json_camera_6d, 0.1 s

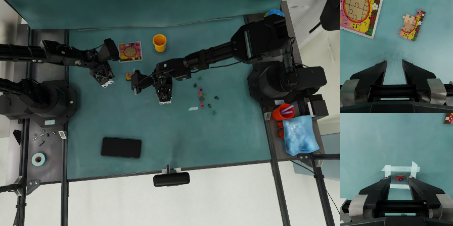R -23 -96 889, 1 21 98, -10 -97 21, 32. L -254 -173 881, 29 7 96, 44 88 -20, 30. Camera 861, -1 -21 -98
{"right": {"position": [-0.023, -0.096, 0.889], "rotation": [-0.995, 0.096, -0.011, -0.096, -0.973, 0.211], "gripper": 0.032}, "left": {"position": [-0.254, -0.173, 0.881], "rotation": [0.853, -0.474, -0.220, 0.437, 0.878, -0.198], "gripper": 0.030}}

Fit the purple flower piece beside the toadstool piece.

{"right": {"position": [-0.025, -0.097, 0.881], "rotation": [-0.995, 0.093, -0.024, -0.096, -0.973, 0.211], "gripper": 0.031}, "left": {"position": [-0.254, -0.172, 0.881], "rotation": [0.852, -0.475, -0.220, 0.437, 0.877, -0.198], "gripper": 0.031}}
